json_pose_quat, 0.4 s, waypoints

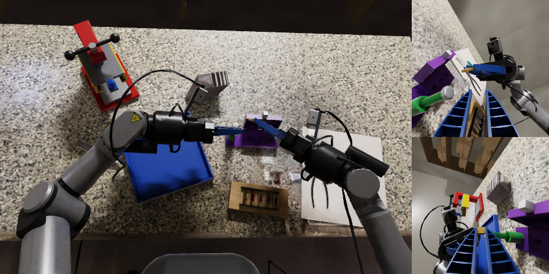R 458 -199 138, 64 74 -20, 12 -35 -93, 13. L 433 -143 140, 0 -100 -8, -47 -7 88, 22. Camera 156 -12 848, 34 -6 -94, -1 -100 6
{"right": {"position": [0.458, -0.199, 0.138], "rotation": [0.550, -0.761, 0.147, -0.312], "gripper": 0.013}, "left": {"position": [0.433, -0.143, 0.140], "rotation": [0.657, 0.714, -0.179, 0.161], "gripper": 0.022}}

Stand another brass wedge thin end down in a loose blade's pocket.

{"right": {"position": [0.460, -0.192, 0.155], "rotation": [0.667, -0.642, 0.181, -0.332], "gripper": 0.008}, "left": {"position": [0.468, -0.136, 0.152], "rotation": [0.712, 0.688, -0.029, 0.135]}}
